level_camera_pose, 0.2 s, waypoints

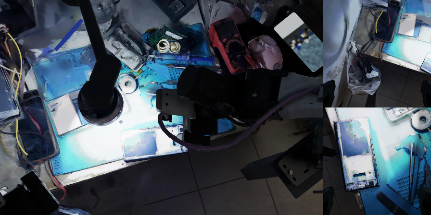R 44 753 163, -48 88 2, 3 0 100, 90. L -243 573 -15, -28 89 36, 81 2 58, 90. Camera 875, 0 97 23, 100 0 0
R511688291452588502503500600090 L439643246472589536581502558090

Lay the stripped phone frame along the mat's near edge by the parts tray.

R504693285450587495490500600090
